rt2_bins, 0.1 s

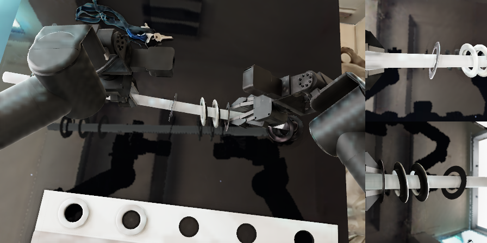R 470 -91 60, -2 61 -79, 100 3 0, 22. L 462 148 109, 0 -21 -98, -100 -3 1, 21. Camera 144 27 857, 35 0 -94, 11 -99 4

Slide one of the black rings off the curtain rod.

0 130 133 130 132 128 129 255 130 132 133 132 128 128 255
